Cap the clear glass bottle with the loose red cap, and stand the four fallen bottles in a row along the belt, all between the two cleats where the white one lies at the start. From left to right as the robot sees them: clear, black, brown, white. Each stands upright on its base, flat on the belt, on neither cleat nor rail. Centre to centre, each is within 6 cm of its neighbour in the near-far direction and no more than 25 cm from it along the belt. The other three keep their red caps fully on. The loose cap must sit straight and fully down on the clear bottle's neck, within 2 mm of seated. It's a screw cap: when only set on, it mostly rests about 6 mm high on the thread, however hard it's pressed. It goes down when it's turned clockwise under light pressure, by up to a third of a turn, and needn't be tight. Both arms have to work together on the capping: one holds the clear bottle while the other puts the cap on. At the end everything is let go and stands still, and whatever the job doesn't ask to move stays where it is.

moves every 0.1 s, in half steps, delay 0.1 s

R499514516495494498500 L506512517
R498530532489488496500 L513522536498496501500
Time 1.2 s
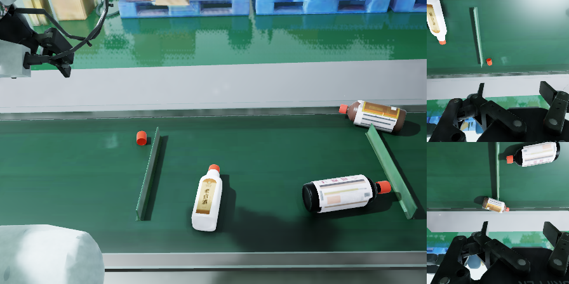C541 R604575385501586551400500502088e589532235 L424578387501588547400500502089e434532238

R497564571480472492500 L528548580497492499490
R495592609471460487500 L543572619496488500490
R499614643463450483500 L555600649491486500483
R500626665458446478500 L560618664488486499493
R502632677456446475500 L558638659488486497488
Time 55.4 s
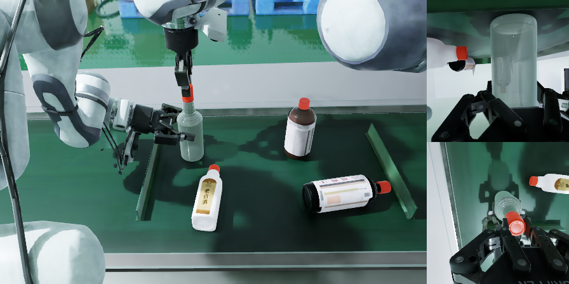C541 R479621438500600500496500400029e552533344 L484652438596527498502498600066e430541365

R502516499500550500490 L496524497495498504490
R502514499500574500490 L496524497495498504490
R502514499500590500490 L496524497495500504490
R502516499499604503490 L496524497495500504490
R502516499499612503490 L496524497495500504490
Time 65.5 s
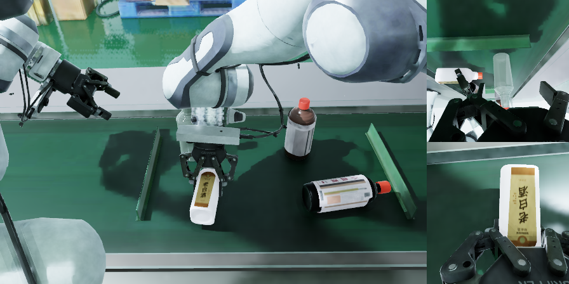C541 R491665392494588453401499510056e549535344 L433634439575567499503498600089e424524348

R510444493
R513468489
R514480489499502494490
R513480491499502494490
R512478492
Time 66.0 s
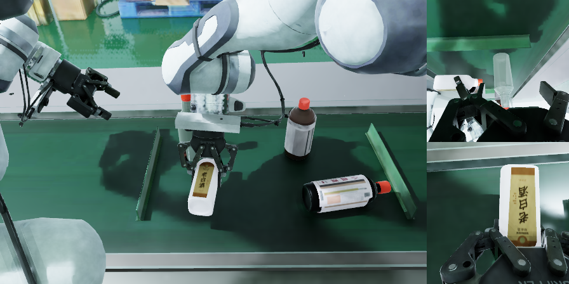C541 R491659392493588453401498510056e551532341 L433634439575567499503498600089e424524348

R509476496
R509478496
R507484496
R505492497
R504500500
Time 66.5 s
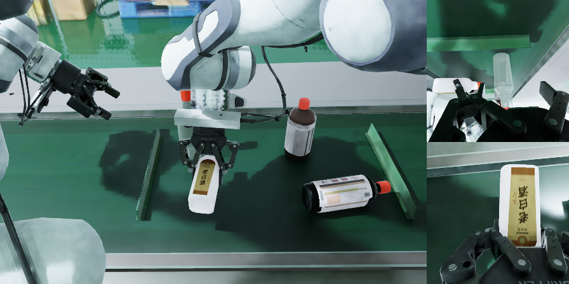C541 R492656392494588453401500511056e551530340 L433634439575567499503498600089e424524348

R503506501
R501508502
R497506504
R495506504
R495504504
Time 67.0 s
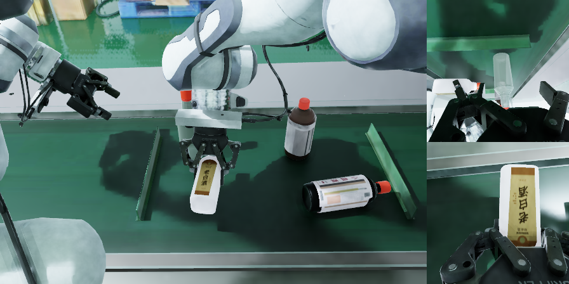C541 R492655391495588453401500511056e552530339 L433634439575567499503498600089e424524348

R495504504
R495504504
R495504504
R495504504
R495504504
R495504504
R495504504
R495504504
R495504504
R497504504
R496504502
R498502501
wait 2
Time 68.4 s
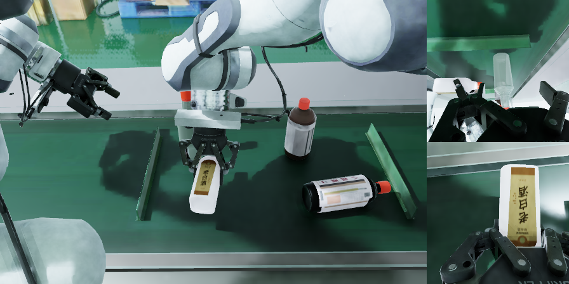C541 R492656392495588453401500511056e551530340 L433634439575567499503498600089e424524348

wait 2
R502476499
R504454500500498500490
R528408511511486499490
R551364517519474497490
R585332528531458500490
R606316530540448505490
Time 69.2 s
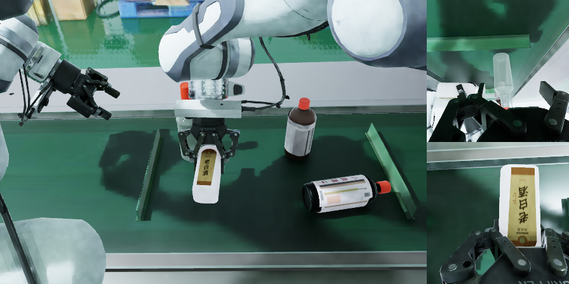C541 R494648397500591459400501503056e554527337 L433634439575567499503498600089e424524347

R625320528545440509490
R635330521546438513490
R637344520546436517490
R634352519548436521490
R633356522545436525490
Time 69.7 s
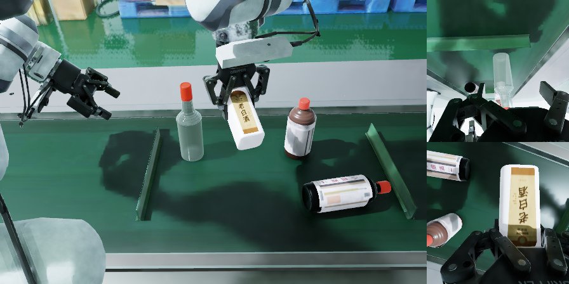C541 R513616409505599489406501465056e571512320 L433634439575566499503498600089e424524347

R631356523545436529490
R630378525543436533490
R628400529542436535490
R622454527537436540490
R612498525533436544490
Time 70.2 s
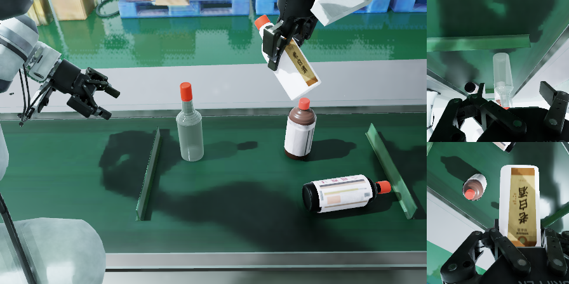C541 R535591419486598516429501430056e591506302 L433634439575566499503498600089e424524347

R601546524528440544490
R567552514521456534490
R552564515518460533490
R522546509513472527490
R528556522512468530490
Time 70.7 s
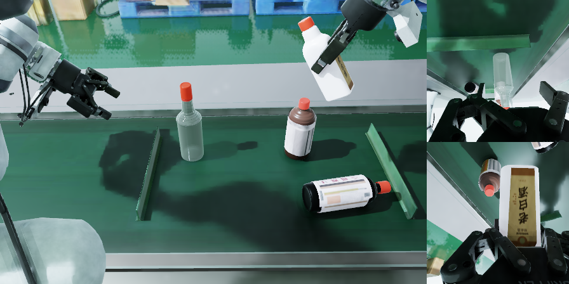C541 R554598424458588520456499410056e600506300 L433634439575566499503498600089e424524347

R524544522511476522490
R539560530510470524490
R529542528507476519490
R543554539506468526490
R532540538505476520490
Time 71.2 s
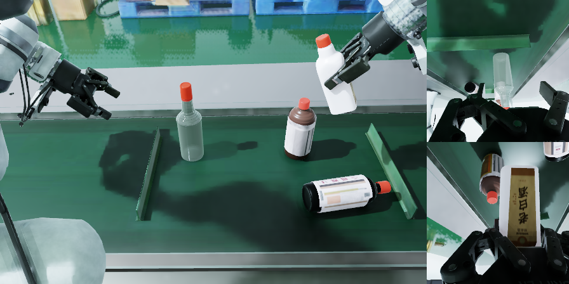C541 R561609426441579515474499404056e597507309 L433634439575566499503498600089e424524347

R551560549508466525490
R567580559506460530490
R559574553504464527490
R585602565503458530490
R588624566499454534490
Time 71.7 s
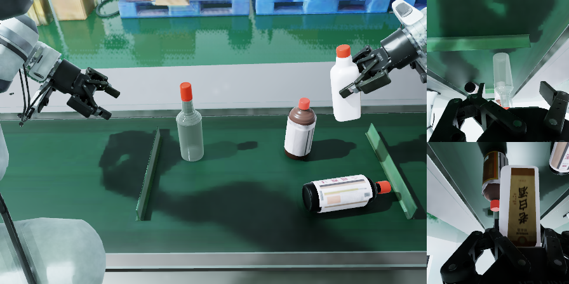C541 R571618430425566502496499400056e582516333 L433634439575566499503498600089e424524347

R591634567496446542490
R577638558495456536490
R559634549496468529490
R527600533498480519490e567626574
R501558524501488511490e543572537
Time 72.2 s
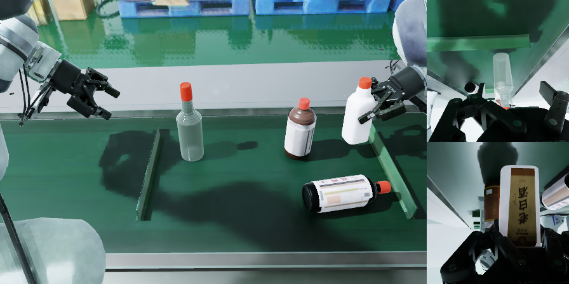C541 R586645437416550480521498402056e588546366 L433634439575566499503498600089e424524347

R489518519504494507490
R493496512504498505490
R502492508
R509498505
R510504502
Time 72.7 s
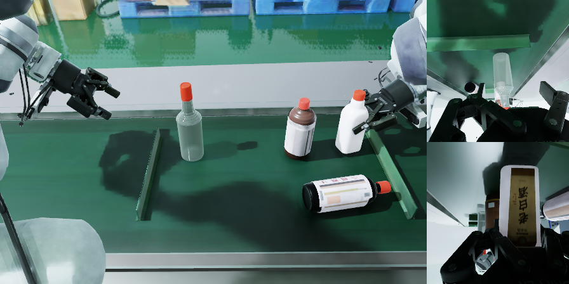C541 R585653440415548476526498403056e592556371 L433634439575566499503498600089e424524347

R507508501
R507510501
R507510501e524502499
R507508501e526502498
R507506501
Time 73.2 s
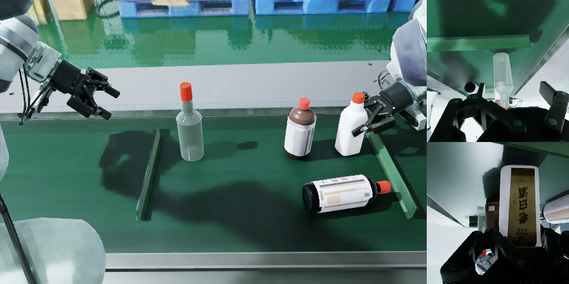C541 R584655440415548477526498403056e593557371 L433634439575566499503498600089e424524347

R512500501
R511502499
R509502500
R508502498
R508502498
R508502498
R508502498
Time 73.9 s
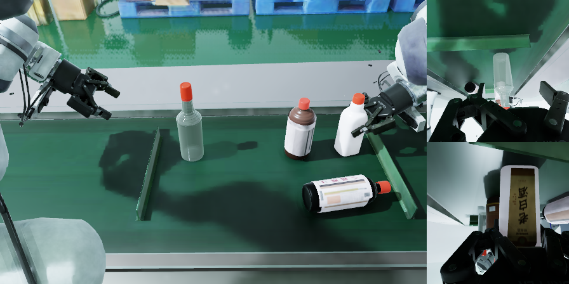C541 R585655440415547477525499403056e595557371 L433634439575566499503498600089e424524347

R508502498
R506502499
R504502498
hold
hold
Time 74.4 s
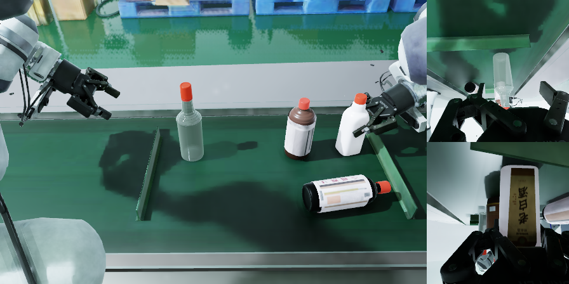C541 R586656440414546478525500403056e596557371 L433634439575566499503498600089e424524347

hold
R498504505500498500533
R495506513498498501533
R515494517498498501533
R532478520499498503524
R568436520497500499512
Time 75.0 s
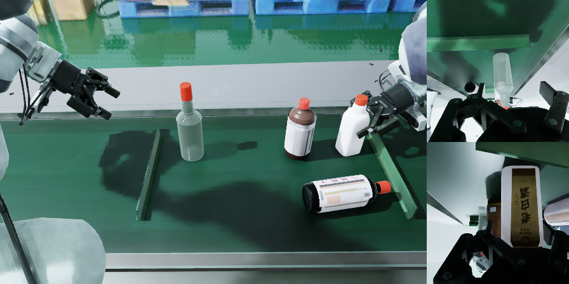C541 R586656441415548478526501403082e597557371 L433634439575566499503498600089e424524347

R594398519495500498500
R579354488491502487500e531430463
R554324460489502478500e497376435
R503334410488504461500
R456352368484506450500
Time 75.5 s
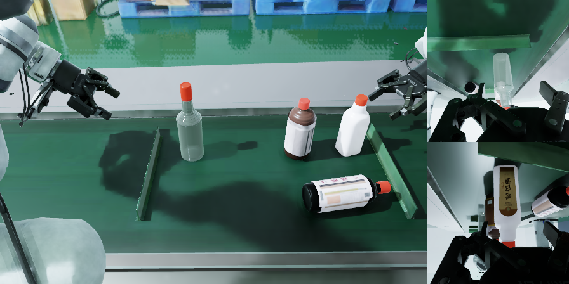C541 R603639441421556476526496404089e601550366 L434634439575566499503498600089e424524347

R425442337485506443500
R405522319484506441500
R404584318484506450500
R415616326483504457500e456416383
R433610359486506471500
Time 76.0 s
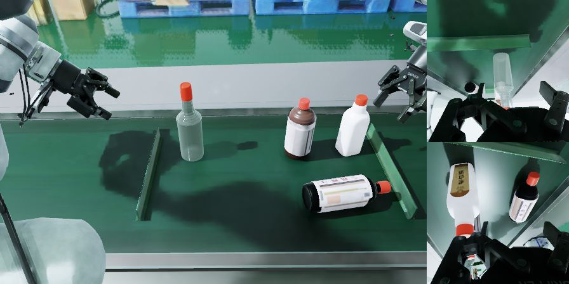C541 R596634417449581471522479405089e586522345 L434634439575566499503498600089e424524347

R448592394491508482500
R463558433494508492500
R472534460496508497500
R480508481498510501500
R486494494499510503500
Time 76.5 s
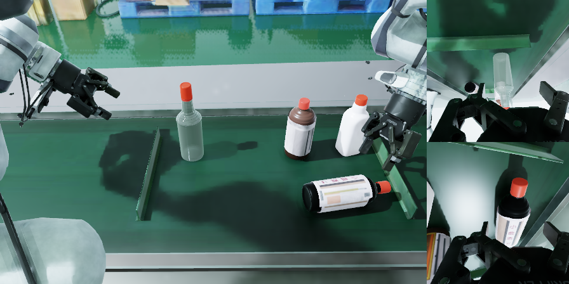C541 R588652400460585466520472406089e581518338 L434634439575566499503498600089e424524347

R487486500499510503500
R487484500499510503500
R487484500499510503500
R487484500499510503500
R487486500499508503500
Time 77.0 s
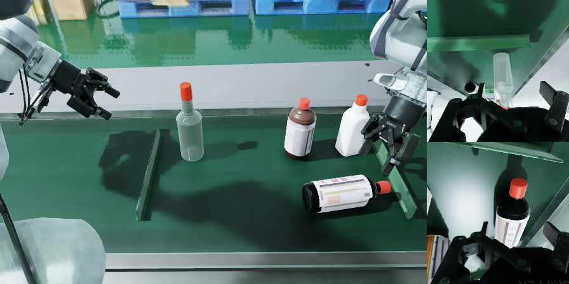C541 R588653400460585466519471406089e581518338 L434634439575566499503498600089e424524347

R488488499502506504500
R490492498502506504500
R495496498
hold
hold
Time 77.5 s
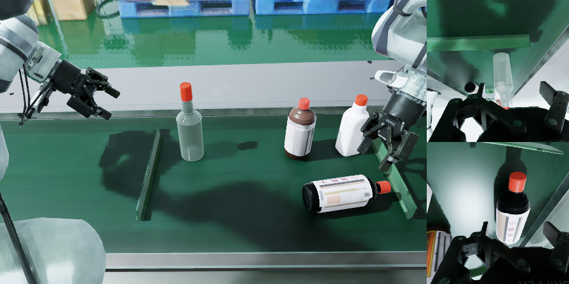C541 R586651400458585468516472405089e582517336 L434634439575566499503498600089e424524347

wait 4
R502502504
R502502504
R502502504
hold
hold
R496512495
R491524487
R476552474
R464578462
R457594458
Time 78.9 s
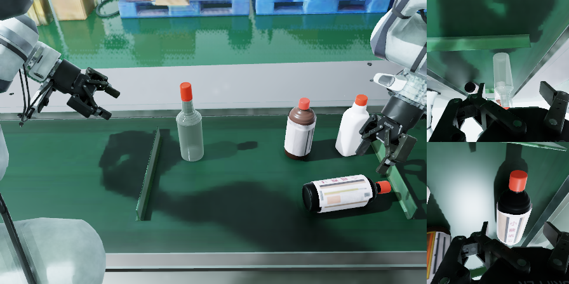C541 R584653399457585469515473405089e581517336 L434634439575566499503498600089e424524347

R460602459
R470592466496496497500
R478582473497496499500
R487560482
R493546486
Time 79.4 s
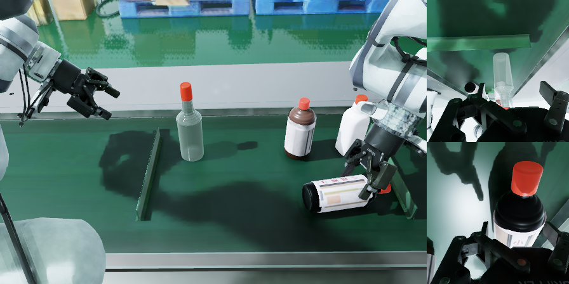C541 R576667392457585469514472405089e577520340 L434634439575566499503498600089e424524347

R498530492
R500518496
R500514496500496500460
R500512496500496500460
R500512496500496500460
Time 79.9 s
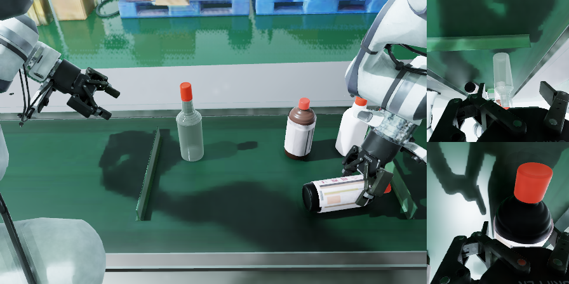C541 R576670391457585468514471405082e575522342 L434634439575566499503498600089e424524347

R501512497500496500460
R501512497500496500460
R501512497500496500460
R501512497
R501512497
R501512497
R501512497
R502496499
R502482499
R504446500
R505410502
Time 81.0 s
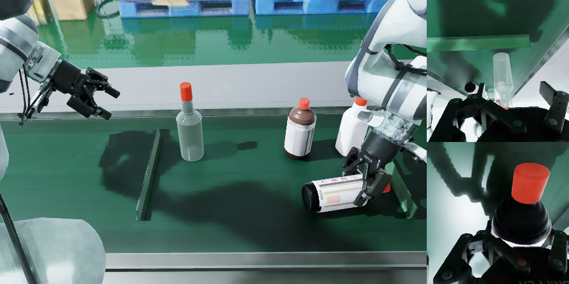C541 R576670391458585468514471405077e575521342 L434634439575566499503498600089e424524347

R505396502
R499386503e554444420
R494404496499502507490e552452432
R495428489498504505490
R498450483496504506490
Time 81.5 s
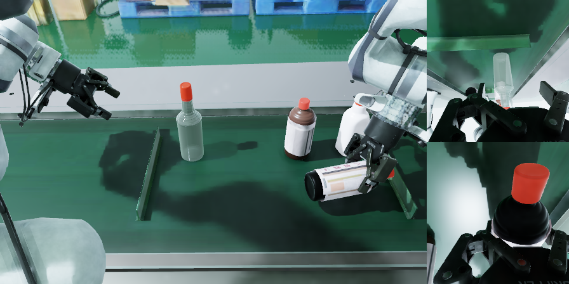C541 R577661394460586469516473405077e578517336 L433634439575566499503498600089e424524347

R501464479495502504490
R502468481495502503490
R502468486495502503490
R497466490
R497470495
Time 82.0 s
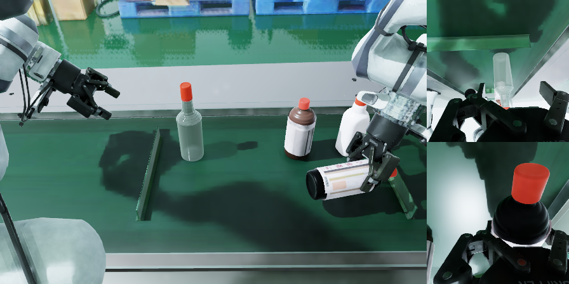C541 R577659392459585467516472405077e580516334 L433634439575566499503498600089e424524347

R496478497
R497490499
hold
R499508498
R500510500
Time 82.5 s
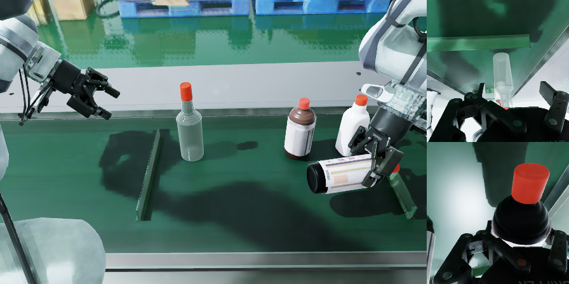C541 R576654392457585468515472405077e583514331 L433634439575566499503498600089e424524347

R501510502
R504510505
R505508506
R505508506
R505508506
R505508506
R505508506
R504506507
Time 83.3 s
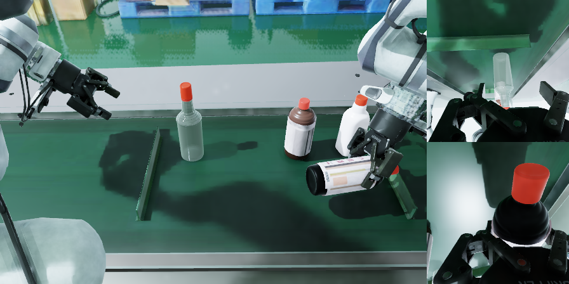C541 R576655391457584468516471405077e583514331 L433634439575566499503498600089e424524347

R504504507
R501502506
hold
hold
hold
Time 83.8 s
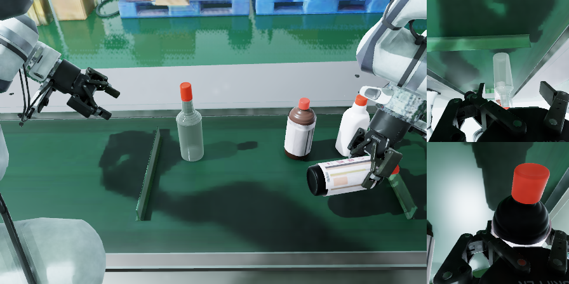C541 R577656392458585467515471405077e582514332 L433634439575566499503498600089e424524347

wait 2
R497478499
R496456500502498499490
R477416516507484488490
R456378528512470474490
R426358545520456464490
R405354555528446457490
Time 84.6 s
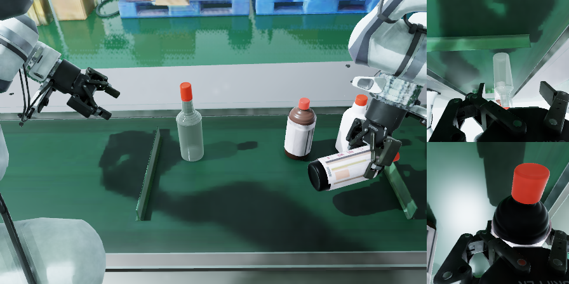C541 R577649396471589466522472407077e582513328 L433634439575566499503498600089e424524347

R397364557534442455490
R401378557537442453490
R412392561539442452490
R418400565542442453490
R421418570545444456490
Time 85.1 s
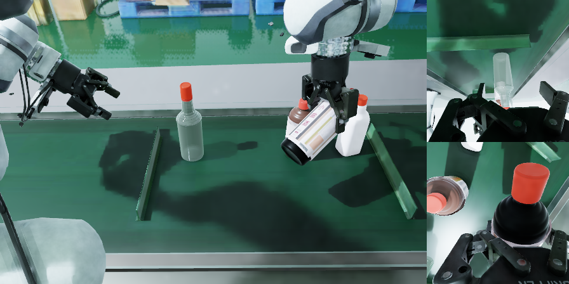C541 R558626409512598484550481415077e582508316 L434634439575566499503498600089e424524347

R420434573549444458490
R418466573553444463490
R416492574554444465490
R413524573556446468490
R411550573557446470490
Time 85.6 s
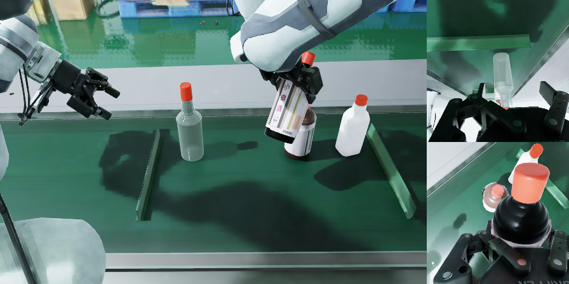C541 R543617423537589526573489433077e577509315 L434634439575566499503498600089e424524347

R408564572558446474490
R406570572557446476490
R405574571557450481490
R405574571557452485490
R422584558546462489490
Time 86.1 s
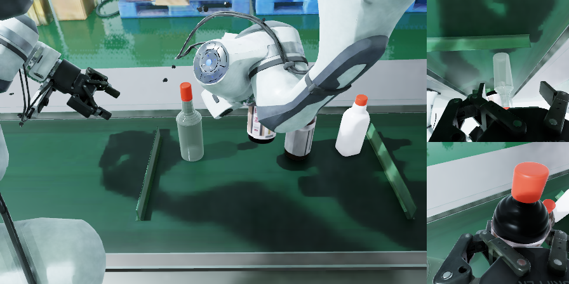C541 R528627437534563570591497459077e564514321 L434634439575566499503498600089e424524347

R437596549532472493490
R457584534518482496490e432558549
R473566527510490497490e455546540
R485542519505494497490
R491526513
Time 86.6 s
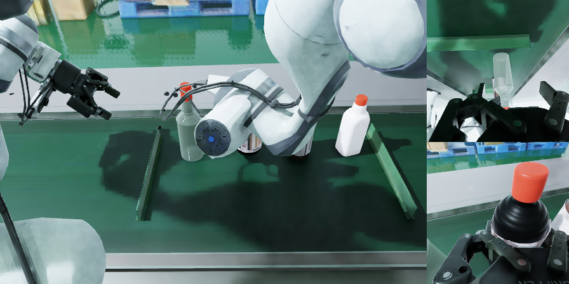C541 R519644442525549584596500472077e550524329 L434634439575566499503498600089e424524347

R495514509
R497512508
R498512505
R498514505
R498516505
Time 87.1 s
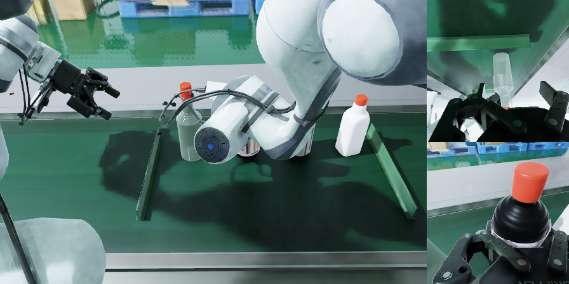C541 R518647443524548584596500472077e548526331 L434634439575566499503498600089e424524347

R498516505
R499514507
R499512507
R500512504
R500512504
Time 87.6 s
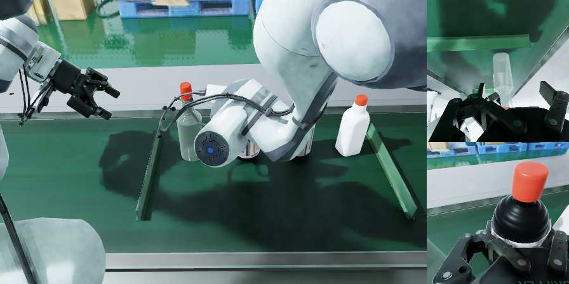C541 R518649443524548584596500472077e547527332 L434634439575566499503498600089e424524347

R500512504
R500512504
R500512504
R499512503
R499512503
R498514501
R498514501
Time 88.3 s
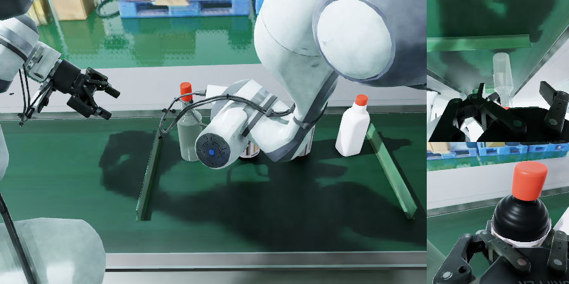C541 R518649444524546585596500473077e547527332 L434634439575566499503498600089e424524347

R497514499
R497514499
R497508499
R497502499500498500490
R497502499500498500514
R497502499500498500512
R497502499501500502512
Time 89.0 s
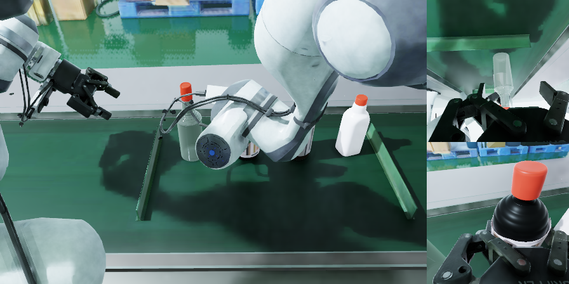C541 R518649444524546586596500473079e547527332 L434634439575566499503498600089e424524347

R497502499498500501508
R500502496
R502504495
R504504494
R504504494
R504502494
R502502495
R502502495
R498488477
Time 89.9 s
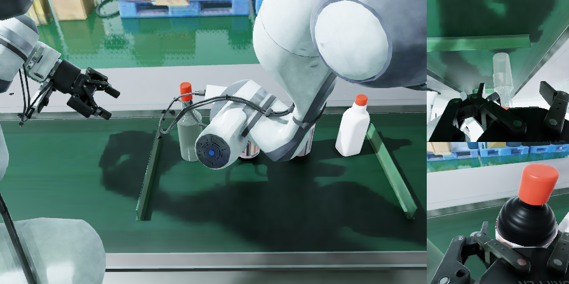C541 R518649445523546586596500474089e547528332 L434634439575566499503498600089e424524347

R494476461
R485436423
R476396387
R473356371
R476330365
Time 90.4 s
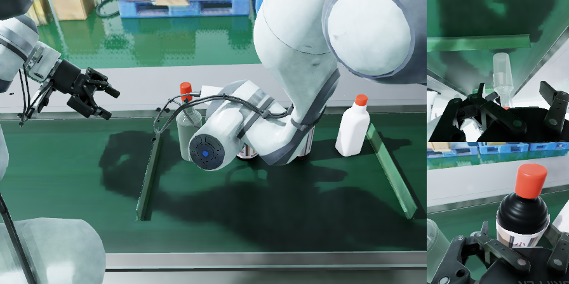C541 R514645438523548585596500473089e550524328 L434634439575566499503498600089e424524347

R489336383
R506354403
R518394431
R521426452
R520458468
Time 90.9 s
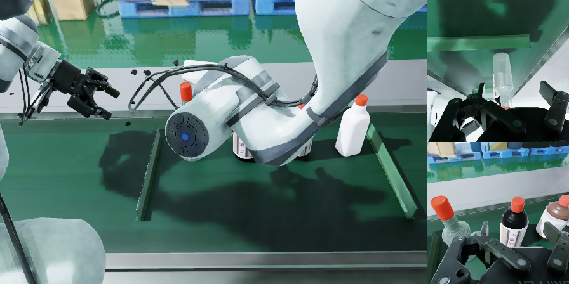C541 R509620422522547586597501475089e564511314 L434634439575566499503498600089e424524347

R515478477
R513486480
R509488482
R508486485
R508486485
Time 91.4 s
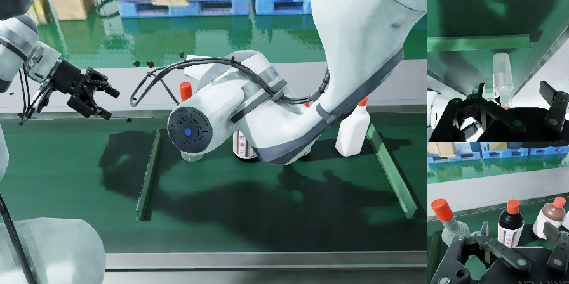C541 R510618420522547585597500474089e568510312 L434634439575566499503498600089e424524347

R506486486
R505488488
R505490493
R505494497
R504498500
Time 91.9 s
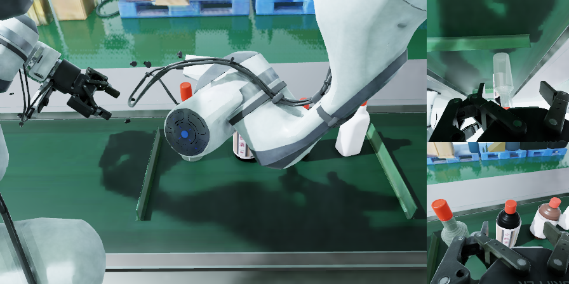C541 R511617418524546585596500474089e569509311 L434634439575566499503498600089e424524347

hold
R500502504
R500502504
R497502504
R497502504
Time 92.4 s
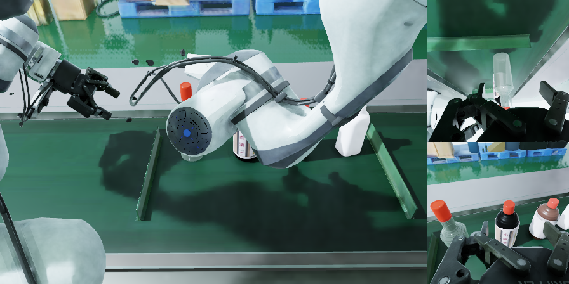C541 R512616418524547585596500473089e570509310 L434634439575566499503498600089e424524347

R496502502
R496502502
R496502502
R496502502
R496502502
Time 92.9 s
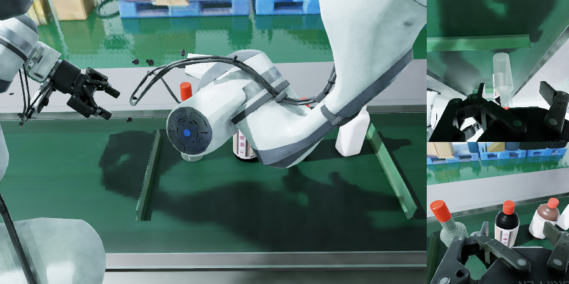C541 R512616418524547585596500473089e570509310 L434634439575566499503498600089e424524347

R495502503
R496502502
R496502502
R497502504
R497502504
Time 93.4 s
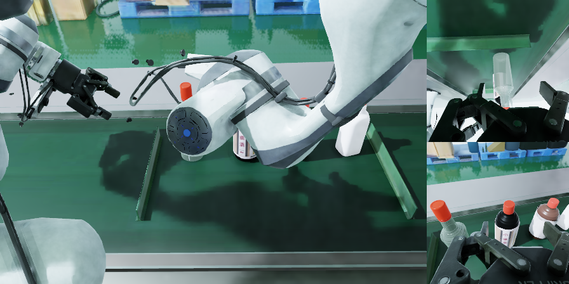C541 R511616418524547585596500473089e570509310 L434634439575566499503498600089e424524347

R497502504
R497502504
R497502504
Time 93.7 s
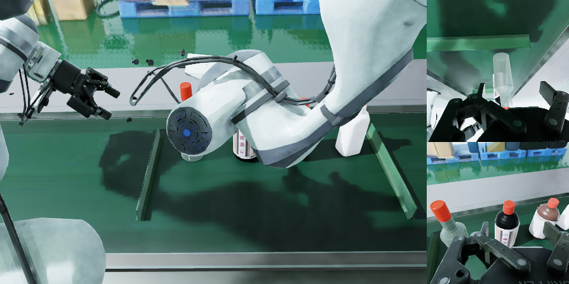C541 R512616418524547585596500473089e570509310 L434634439575566499503498600089e424524347

R496502502
R496504502
R496504502
R498504501
R498504501
done
